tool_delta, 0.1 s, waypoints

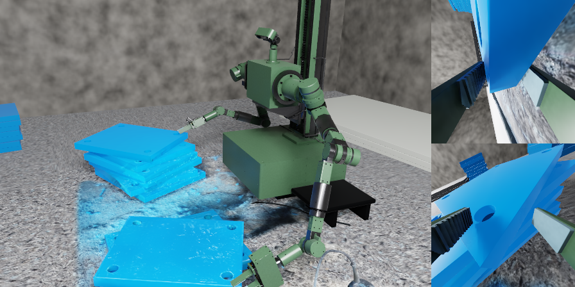R -215 720 2193, -87 37 -32, -21 31 93, 86. L 74 885 1021, -86 37 -35, 34 93 13, 48. Camera 965, 0 34 94, 100 0 0

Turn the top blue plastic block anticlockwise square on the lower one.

R500500500500500500499 L501496496501501500455
